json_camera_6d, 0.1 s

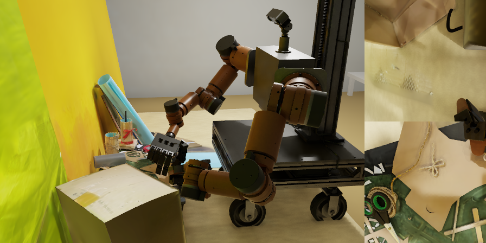R -77 253 1896, -5 93 36, 75 -21 63, 34, tips -95 -77 146, -93 -110 144, -69 -127 142, -38 -90 41, -19 -109 35. L 62 318 1704, 32 95 2, -73 24 64, 151, tips -95 47 167, -183 207 114, -158 228 107, -37 91 42, -19 109 34. Camera 911, 0 -94 -34
{"right": {"position": [-0.077, 0.253, 1.896], "rotation": [-0.663, -0.296, 0.687, 0.747, -0.205, 0.632], "gripper": 0.034, "thumb": [-0.095, -0.077, 0.146], "index": [-0.093, -0.110, 0.144], "middle": [-0.069, -0.127, 0.142], "ring": [-0.038, -0.090, 0.041], "little": [-0.019, -0.109, 0.035]}, "left": {"position": [0.062, 0.318, 1.704], "rotation": [-0.601, 0.222, -0.768, -0.731, 0.236, 0.641], "gripper": 0.151, "thumb": [-0.095, 0.047, 0.167], "index": [-0.183, 0.207, 0.114], "middle": [-0.158, 0.228, 0.107], "ring": [-0.037, 0.091, 0.042], "little": [-0.019, 0.109, 0.034]}}

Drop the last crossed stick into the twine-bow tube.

{"right": {"position": [-0.077, 0.255, 1.897], "rotation": [-0.662, -0.296, 0.688, 0.748, -0.207, 0.631], "gripper": 0.033, "thumb": [-0.095, -0.077, 0.146], "index": [-0.093, -0.109, 0.144], "middle": [-0.069, -0.126, 0.142], "ring": [-0.038, -0.090, 0.041], "little": [-0.019, -0.109, 0.035]}, "left": {"position": [0.062, 0.318, 1.703], "rotation": [-0.602, 0.221, -0.767, -0.731, 0.236, 0.641], "gripper": 0.150, "thumb": [-0.095, 0.047, 0.167], "index": [-0.183, 0.207, 0.114], "middle": [-0.158, 0.228, 0.107], "ring": [-0.037, 0.091, 0.042], "little": [-0.019, 0.110, 0.034]}}
